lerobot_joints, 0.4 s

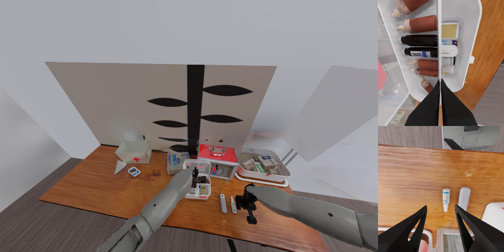R joints -42 -58 87 95 56 32 49, 413 -294 123, -4 0 -100, 8 100 -1, 59. L joints 23 17 -46 -79 -58 36 75, 554 41 151, 14 -1 -99, -99 4 -14, 2. Torso joints -150. Base. Camera 151 59 975, 81 0 -58, 1 -100 0
{"right_j1.pos": -41.9, "right_j2.pos": -58.2, "right_j3.pos": 87.3, "right_j4.pos": 94.6, "right_j5.pos": 55.6, "right_j6.pos": 32.2, "right_j7.pos": 49.5, "right_grip.pos": 66, "left_j1.pos": 22.8, "left_j2.pos": 17.1, "left_j3.pos": -46.0, "left_j4.pos": -78.7, "left_j5.pos": -58.3, "left_j6.pos": 36.0, "left_j7.pos": 74.5, "left_grip.pos": 2, "t1.pos": -150.1, "forward.pos": 0.0, "left.pos": 0.0, "turn_left.pos": 0.0}

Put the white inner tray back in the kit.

{"right_j1.pos": -41.9, "right_j2.pos": -58.2, "right_j3.pos": 87.3, "right_j4.pos": 94.6, "right_j5.pos": 55.6, "right_j6.pos": 32.2, "right_j7.pos": 49.5, "right_grip.pos": 66, "left_j1.pos": 23.5, "left_j2.pos": 16.3, "left_j3.pos": -46.1, "left_j4.pos": -77.9, "left_j5.pos": -58.5, "left_j6.pos": 36.1, "left_j7.pos": 74.1, "left_grip.pos": 0, "t1.pos": -150.1, "forward.pos": 0.0, "left.pos": 0.0, "turn_left.pos": 0.0}
